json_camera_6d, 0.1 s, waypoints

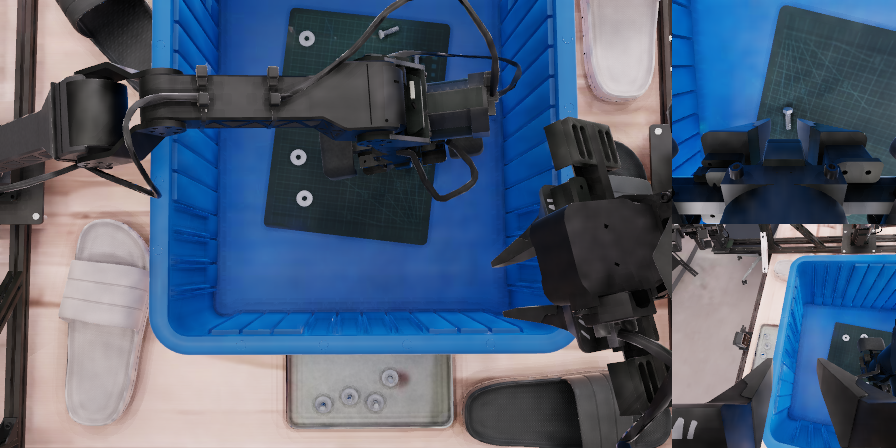R 124 43 444, -60 29 75, -17 -96 24, 31. L 92 -86 823, 24 12 96, -96 15 22, 28. Camera 861, -2 -6 -100
{"right": {"position": [0.124, 0.043, 0.444], "rotation": [-0.783, -0.018, -0.622, -0.168, -0.956, 0.239], "gripper": 0.031}, "left": {"position": [0.092, -0.086, 0.823], "rotation": [0.119, 0.982, -0.148, -0.963, 0.150, 0.224], "gripper": 0.028}}

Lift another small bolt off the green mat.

{"right": {"position": [0.123, 0.043, 0.444], "rotation": [-0.778, -0.016, -0.628, -0.167, -0.958, 0.231], "gripper": 0.032}, "left": {"position": [0.093, -0.081, 0.830], "rotation": [0.124, 0.982, -0.140, -0.959, 0.155, 0.236], "gripper": 0.028}}
